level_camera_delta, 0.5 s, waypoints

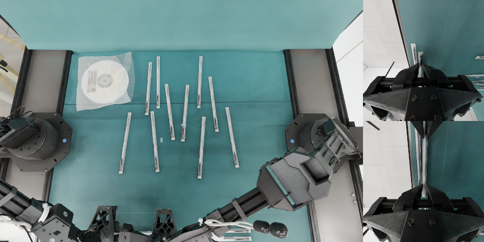R -68 771 -128, -20 98 -2, 0 2 100, 7. L -196 765 -124, 23 97 -3, 0 3 100, 7. Camera 796, 0 96 29, 100 1 0

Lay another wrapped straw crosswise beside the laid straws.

R496510511502499500498 L494516506504499503497
